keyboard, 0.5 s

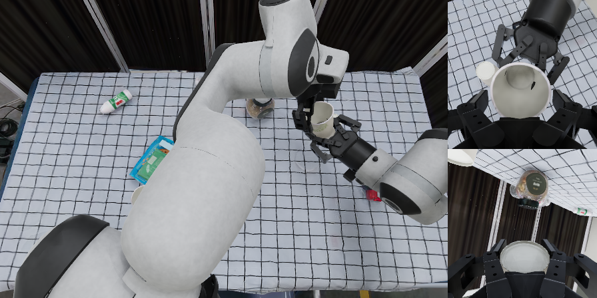R 240 682 325, -64 20 74, -72 19 -67, 48. L 218 625 325, 40 90 -19, -41 -1 -91, 85. Camera 858, -1 94 35, 100 1 0

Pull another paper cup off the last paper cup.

L> d8 f2 s4 x25
